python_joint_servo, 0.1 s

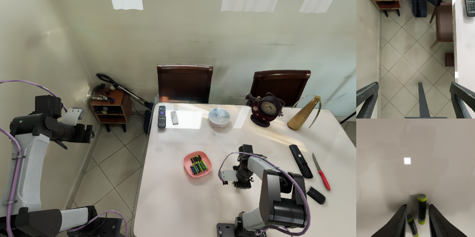R joints -6 87 39 -42 0 -96, 214 -332 17, 0 -1 -100, 100 0 0, 26. L joints 12 74 90 -78 5 12, 277 356 305, 48 1 -88, -1 -100 -2, 90. Camera -109 -49 885, 64 2 -76, 4 -100 0
right.servo_j([-0.102, 1.522, 0.687, -0.739, 0.002, -1.674])
right.gripper.move(0.026)
left.servo_j([0.218, 1.290, 1.576, -1.359, 0.094, 0.212])
left.gripper.move(0.090)

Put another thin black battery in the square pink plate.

right.servo_j([-0.104, 1.527, 0.688, -0.721, -0.001, -1.675])
